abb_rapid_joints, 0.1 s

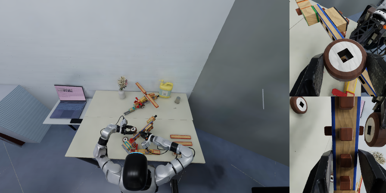R joints -83 -77 86 -33 4 2 4, 282 3 197, 44 82 -37, 28 26 92, 31. L joints -57 57 -13 0 -60 63 -60, 299 61 229, 10 -94 -33, -91 -22 36, 51. Camera -57 -44 1066, 65 2 -76, 3 -100 -1
T_ROB_R: MoveAbsJ [-83.3,-76.6,85.5,-33.3,4.3,2.3,3.7], vmax, fine, tool0;
T_ROB_R: g_MoveTo 31.2;
T_ROB_L: MoveAbsJ [-57.3,56.9,-13.3,-0.1,-59.7,62.5,-59.8], vmax, fine, tool0;
T_ROB_L: g_MoveTo 51.5;

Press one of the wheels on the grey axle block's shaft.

T_ROB_R: g_MoveTo 0.0;
T_ROB_L: MoveAbsJ [-56.3,56.5,-12.1,-0.4,-60.1,61.5,-59.4], vmax, fine, tool0;
T_ROB_L: g_MoveTo 10.2;
